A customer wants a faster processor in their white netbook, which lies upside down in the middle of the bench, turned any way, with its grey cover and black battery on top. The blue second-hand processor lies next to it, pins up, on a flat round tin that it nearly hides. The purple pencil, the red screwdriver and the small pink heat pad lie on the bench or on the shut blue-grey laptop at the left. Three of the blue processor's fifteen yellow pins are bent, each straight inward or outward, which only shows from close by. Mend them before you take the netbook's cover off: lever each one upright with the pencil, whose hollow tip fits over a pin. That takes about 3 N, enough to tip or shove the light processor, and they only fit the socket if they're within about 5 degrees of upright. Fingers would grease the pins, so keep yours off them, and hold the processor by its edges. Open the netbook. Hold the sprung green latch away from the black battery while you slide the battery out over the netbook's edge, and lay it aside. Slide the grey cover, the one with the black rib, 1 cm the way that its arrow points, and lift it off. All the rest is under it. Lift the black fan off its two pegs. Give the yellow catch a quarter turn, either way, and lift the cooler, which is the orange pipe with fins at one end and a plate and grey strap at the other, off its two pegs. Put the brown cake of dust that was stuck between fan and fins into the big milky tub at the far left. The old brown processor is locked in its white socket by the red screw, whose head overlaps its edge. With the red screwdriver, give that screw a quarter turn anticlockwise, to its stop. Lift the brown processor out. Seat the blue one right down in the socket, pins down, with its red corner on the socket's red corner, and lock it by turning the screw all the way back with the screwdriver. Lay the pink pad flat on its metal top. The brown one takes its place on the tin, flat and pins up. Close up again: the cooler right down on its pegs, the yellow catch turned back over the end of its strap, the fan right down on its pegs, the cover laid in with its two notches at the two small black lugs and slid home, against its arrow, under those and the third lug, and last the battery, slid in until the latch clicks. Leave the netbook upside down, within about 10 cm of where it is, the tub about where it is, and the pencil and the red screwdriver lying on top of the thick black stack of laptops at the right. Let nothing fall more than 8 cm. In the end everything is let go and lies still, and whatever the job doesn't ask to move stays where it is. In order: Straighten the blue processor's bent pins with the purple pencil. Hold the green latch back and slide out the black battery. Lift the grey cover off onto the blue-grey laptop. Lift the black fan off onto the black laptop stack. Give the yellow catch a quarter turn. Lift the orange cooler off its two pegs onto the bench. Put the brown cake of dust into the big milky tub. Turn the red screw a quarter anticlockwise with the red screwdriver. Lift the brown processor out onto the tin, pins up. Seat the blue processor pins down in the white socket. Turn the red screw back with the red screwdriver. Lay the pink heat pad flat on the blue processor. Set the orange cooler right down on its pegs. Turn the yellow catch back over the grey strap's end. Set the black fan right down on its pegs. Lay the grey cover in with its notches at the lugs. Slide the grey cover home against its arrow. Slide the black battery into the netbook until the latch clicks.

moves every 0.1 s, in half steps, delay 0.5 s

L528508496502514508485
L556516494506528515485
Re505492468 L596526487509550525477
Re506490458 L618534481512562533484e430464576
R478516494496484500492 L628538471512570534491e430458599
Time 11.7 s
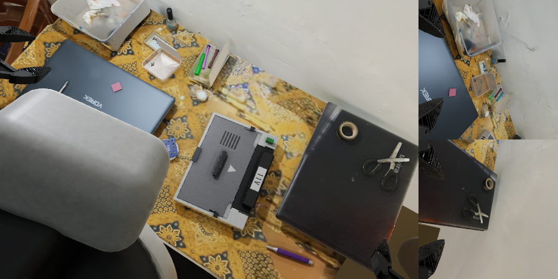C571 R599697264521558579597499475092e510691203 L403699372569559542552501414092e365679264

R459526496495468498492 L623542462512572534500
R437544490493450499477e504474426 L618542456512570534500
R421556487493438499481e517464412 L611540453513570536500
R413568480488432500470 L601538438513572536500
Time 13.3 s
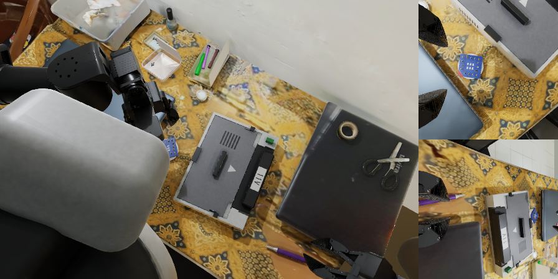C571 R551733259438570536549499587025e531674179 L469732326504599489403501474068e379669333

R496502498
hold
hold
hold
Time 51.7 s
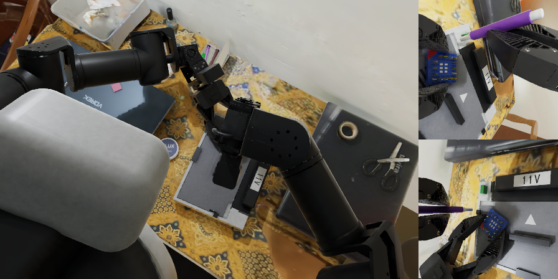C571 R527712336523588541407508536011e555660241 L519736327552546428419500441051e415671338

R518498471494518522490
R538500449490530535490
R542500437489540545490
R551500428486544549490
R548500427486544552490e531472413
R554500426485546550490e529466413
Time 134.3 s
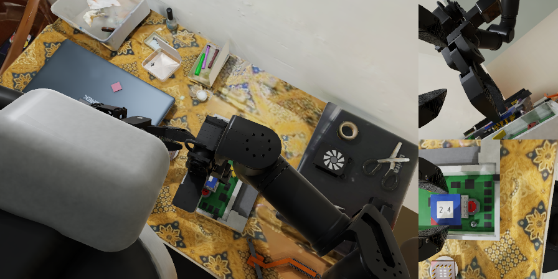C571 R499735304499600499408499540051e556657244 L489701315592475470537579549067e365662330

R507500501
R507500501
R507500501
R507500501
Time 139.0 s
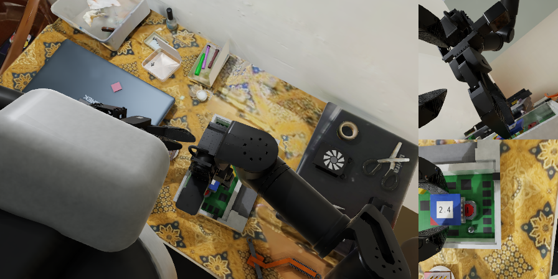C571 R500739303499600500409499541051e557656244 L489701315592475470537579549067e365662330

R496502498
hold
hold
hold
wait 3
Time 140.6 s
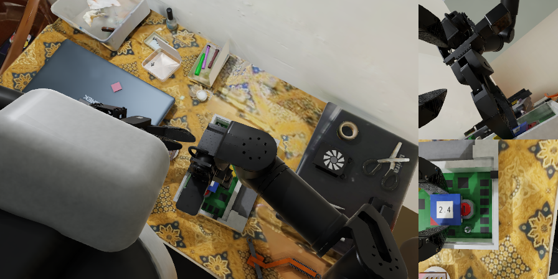C571 R499741303498600499409499540051e556657245 L489701315592475470537579549067e365662330

R500506500
R500506500
R500506500
R499504498
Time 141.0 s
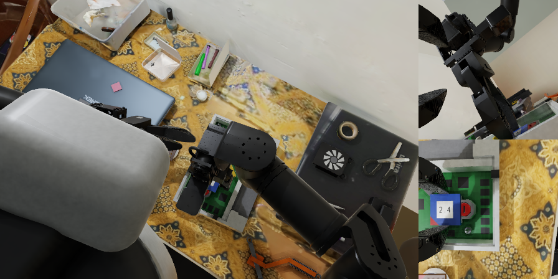C571 R500742303498600499409499540051e556657245 L489701315592475470537579549067e365662330

hold
hold
hold
hold
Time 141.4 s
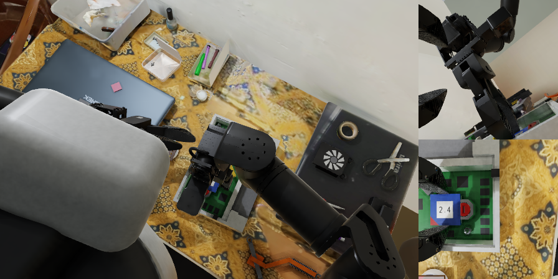C571 R500743303498600499409499540051e556657245 L489701315592475470537579549067e365662330

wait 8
R500500500500500500514
R500500500500500500512
R500494500500500500509
R500488500
R503460498
R507436501
R544432493508514493500 L518508495488500507500
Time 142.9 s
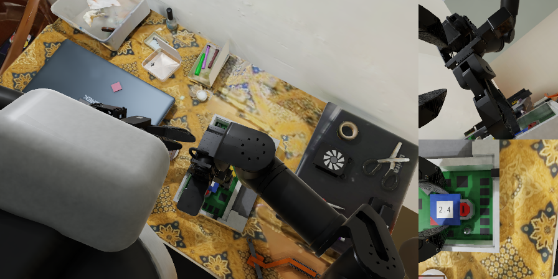C571 R499743303498600499408499540059e556657245 L489701315592475470537579549067e365662330

R581438482512528489500 L535512489473500513500
R609464466516542484463 L561510477455500518494
R616486462520550479463 L580508471445502524494
R604498432519552478471 L588508464439502526490
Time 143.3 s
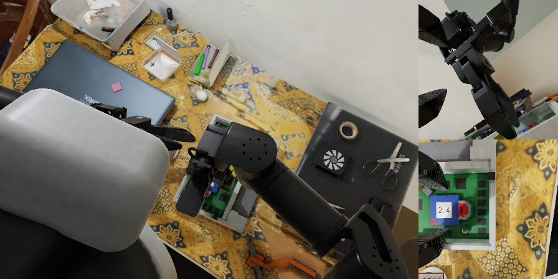C571 R499737302498600498408499540061e558656241 L489701315592475470537579549067e365663330

R590498415518552478489 L590506465437502527493
R559502389515548482500 L591508462437502527491
R537502374515544482500 L593506466437502527494
R514504361513538486500 L592508468437502527491e556546473
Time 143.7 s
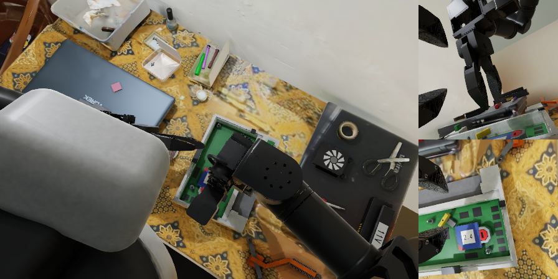C571 R523729295514598510428503569032e565651222 L502707312596484478520596517063e370667329

R505506359510536490500 L592508471439502526493e559548467
R506524377505528493500 L593508473437500527491
R509540394502522495500 L592510471436500529493
R508546438501512497500 L593508470438500528491
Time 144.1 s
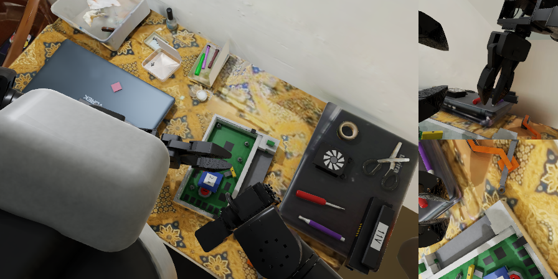C571 R537728278532593516453501589025e565648202 L518711305598496483500597475054e379674327

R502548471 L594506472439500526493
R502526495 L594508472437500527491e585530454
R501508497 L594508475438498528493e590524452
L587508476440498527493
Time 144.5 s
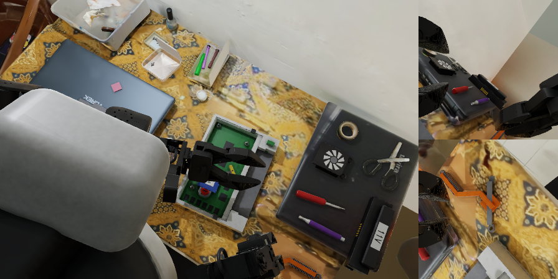C571 R540731255542589516474495596025e561646187 L536716299598510481479572434045e391682322

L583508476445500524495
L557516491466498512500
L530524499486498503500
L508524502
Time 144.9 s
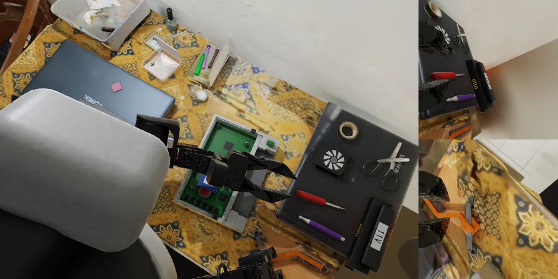C571 R540737252542589514475496597025e560647184 L556721292593522472467523408034e409687314

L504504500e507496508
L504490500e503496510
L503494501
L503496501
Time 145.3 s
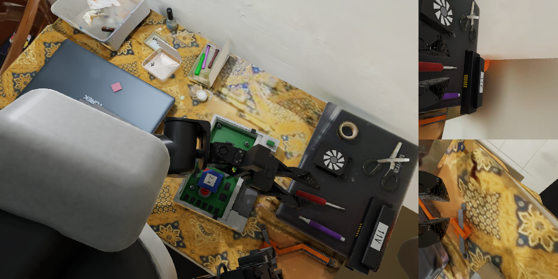C571 R540737252542589514475496597025e560647184 L564726289591525468467500406031e420688309

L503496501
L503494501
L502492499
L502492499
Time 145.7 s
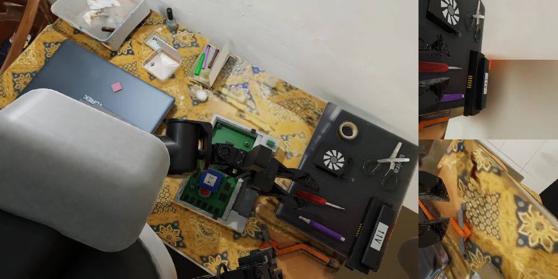C571 R540737252542589514475497597025e560647184 L565726289591524468467499406031e421688309

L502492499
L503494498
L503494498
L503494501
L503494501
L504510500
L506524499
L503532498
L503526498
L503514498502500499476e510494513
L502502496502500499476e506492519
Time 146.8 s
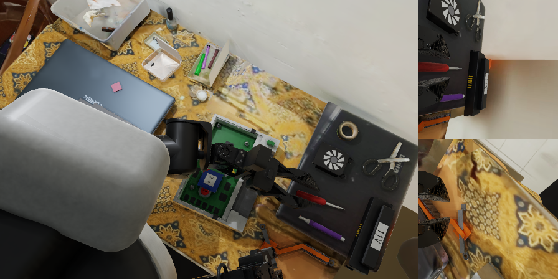C571 R540737252542589514475497597025e560647184 L565727290592524468467500406031e422688309

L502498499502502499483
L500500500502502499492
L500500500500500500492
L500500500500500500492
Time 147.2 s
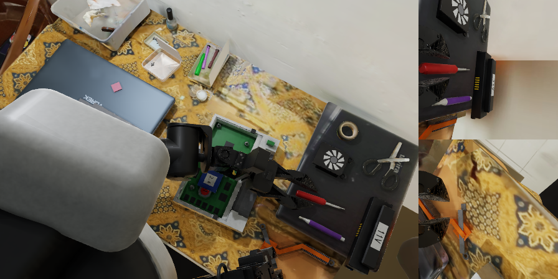C571 R540737252542589514475497597025e560647184 L565732289592524468467500405020e424688308

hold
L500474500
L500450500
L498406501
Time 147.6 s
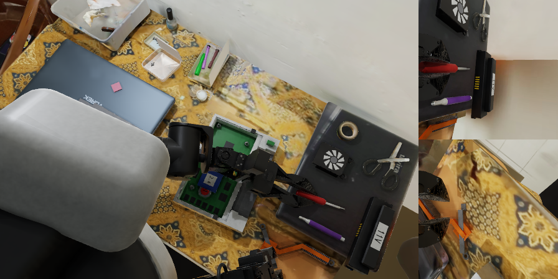C571 R540737252542589514475497597025e560647184 L565732289592524468467500406015e424687310

L493378504
L481368506513512490490
L468374504524522486490
L457424508539534483490
L450468501548546480490
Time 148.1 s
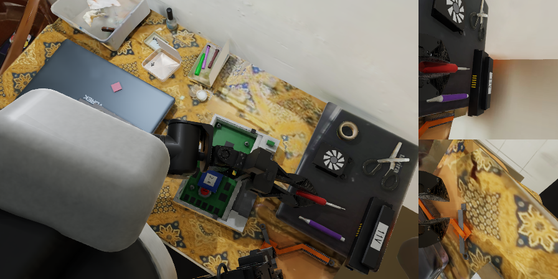C571 R540737252542589514475497597025e560647184 L564722289591526468467499406015e420686315

L446500505553548484490
L449504508553546484490
L450502510552546482490
L449504508552548482490e505466534
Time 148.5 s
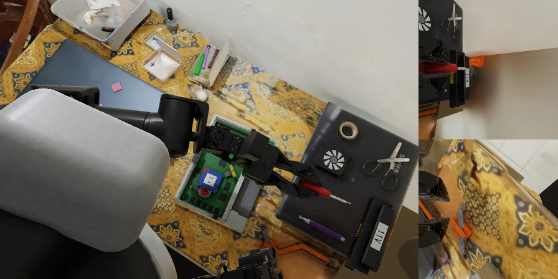C571 R540737252542589514475497597025e560647184 L558702289588524458454517413015e416681324

L450502510554548481490e511468528
L453498510551546480490
L452496513551546480490
L451500511552548482490
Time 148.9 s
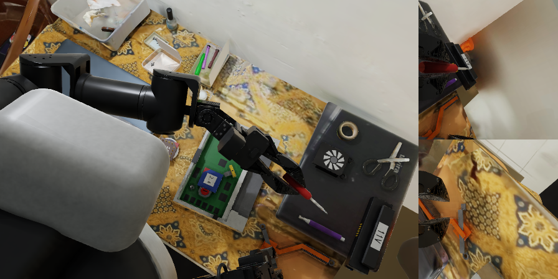C571 R540737252542589514475497597025e560647184 L547702289573533440433552447015e414673336

L453500510552548482490
L453498510551548480490
L451498507551548480490e519468517
L453498506551548480490e517470513
